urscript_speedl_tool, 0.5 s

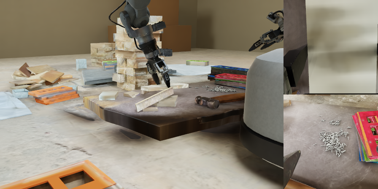R 448 77 1096, -54 60 59, 73 -2 68, 101. L 86 215 1061, 36 93 2, 38 -12 -92, 84. Camera 260, 0 23 97, 100 1 0

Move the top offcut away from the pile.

speedl(in_tool([0.000, 0.000, 0.000, 0.00, 0.00, 0.00]), a=5) # right
rq_move(0) # right
speedl(in_tool([0.077, -0.033, 0.055, 0.16, 0.00, 0.05]), a=5) # left
rq_move(63) # left
